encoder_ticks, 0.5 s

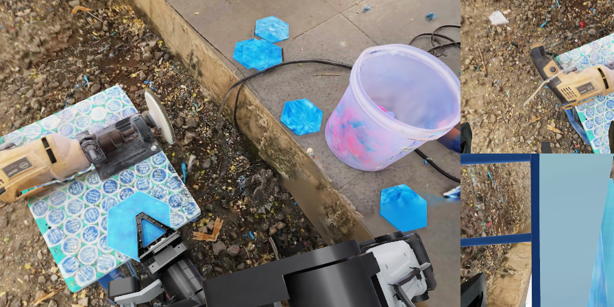R joints 92 134 36 65 64 -59, 168 45 -26, 91 33 -24, 23 6 97, 72. L joints 13 78 98 -83 6 10, 282 319 298, 46 -5 -89, -8 -100 1, 98. Camera 57 -5 553, 33 -21 -92, -30 -95 11
3098,3575,2460,2793,2772,1376,72,2194,2932,3159,1102,2119,2165,98

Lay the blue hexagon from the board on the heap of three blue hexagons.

3149,3474,2423,2660,2779,1414,72,2194,2932,3159,1102,2119,2165,98
